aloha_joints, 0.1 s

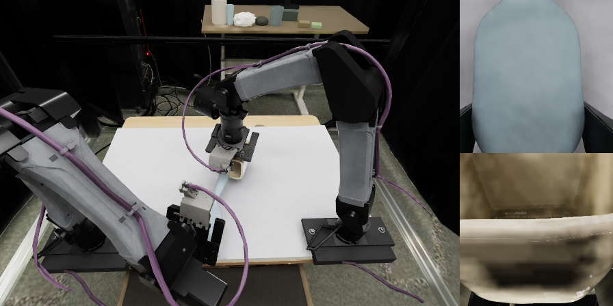R joints 53 110 79 -57 9 -107, 270 -51 66, 15 -7 -99, 34 94 -2, 81. L joints -119 100 49 -52 -56 -105, -3 51 42, 79 -28 -54, -35 -94 -1, 71. Camera -255 -1 572, 70 -4 -71, -4 -100 2
[-2.070, 1.748, 0.848, -0.905, -0.980, -1.835, 0.82, 0.932, 1.927, 1.377, -0.994, 0.162, -1.871, 0.93]

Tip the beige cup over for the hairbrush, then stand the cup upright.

[-2.054, 1.742, 0.842, -0.887, -0.977, -1.812, 0.57, 0.931, 1.937, 1.383, -0.992, 0.161, -1.864, 0.69]
